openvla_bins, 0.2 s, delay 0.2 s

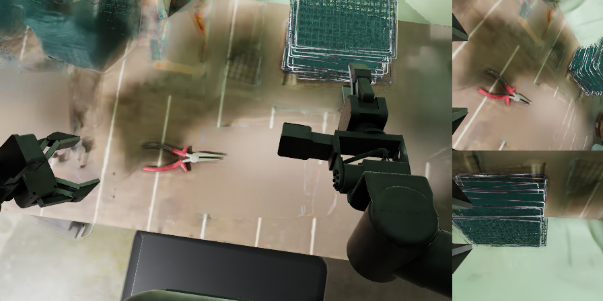R 212 -116 771, 7 -75 66, 4 -66 -75, 40. L -239 20 784, 63 -21 75, 46 88 -15, 74. Camera 907, 0 -16 -99

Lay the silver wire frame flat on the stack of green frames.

128 129 126 129 129 128 121 128 128 128 128 128 128 179
